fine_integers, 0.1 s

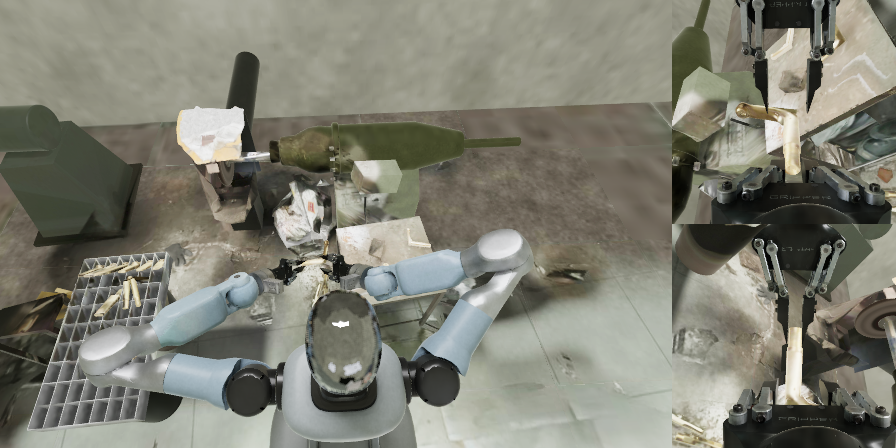R 443 49 210, 56 60 -57, 71 1 70, 43. L 447 113 200, 57 -57 -59, -71 2 -71, 17. Camera -150 13 1352, 55 -2 -83, -5 -100 -1
44325,4944,20984,16237,21592,14107,4342,44712,11336,20041,-16200,21502,-13469,1700

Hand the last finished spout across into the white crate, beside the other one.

43985,3444,21471,15997,22331,15511,4968,44128,15421,19907,-16761,20596,-13739,0
